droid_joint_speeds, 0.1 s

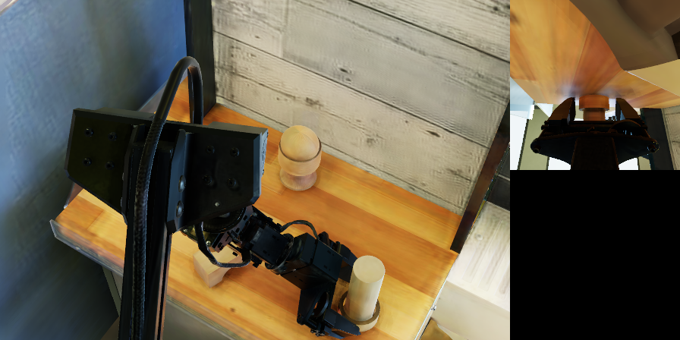R joints 23 40 25 -67 56 151, 317 1 18, 24 -73 -64, 95 31 0, 55. Camera -15 -104 681, 50 33 -80, 55 -84 0

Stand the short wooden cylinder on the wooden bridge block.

[0.08, -0.63, 0.07, 0.40, 0.15, -0.63, 0.00]
